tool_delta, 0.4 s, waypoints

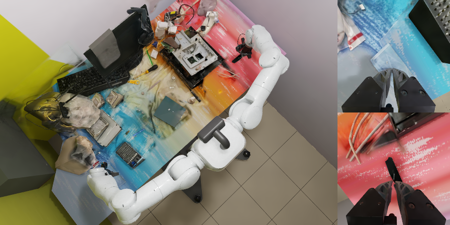R 506 1436 707, 0 100 -1, -25 0 97, 9. L -381 1465 -102, 1 100 1, 99 -1 12, 2. Camera 1494, -1 98 20, 100 1 0

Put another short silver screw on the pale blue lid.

R500500500500500500501 L498499511500500501498
